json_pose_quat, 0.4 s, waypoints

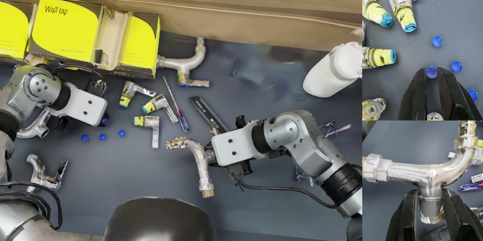R 198 -53 85, -26 68 -68, 93 37 2, 24. L 248 163 25, -19 -59 -78, -95 30 0, 11. Camera 121 -4 943, 15 2 -99, 11 -99 0
{"right": {"position": [0.198, -0.053, 0.085], "rotation": [0.325, -0.513, -0.761, -0.229], "gripper": 0.024}, "left": {"position": [0.248, 0.163, 0.025], "rotation": [0.267, 0.557, -0.762, 0.194], "gripper": 0.011}}

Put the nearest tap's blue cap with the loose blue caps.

{"right": {"gripper": 0.000}, "left": {"position": [0.246, 0.163, 0.011], "rotation": [0.266, 0.557, -0.764, 0.190], "gripper": 0.000}}
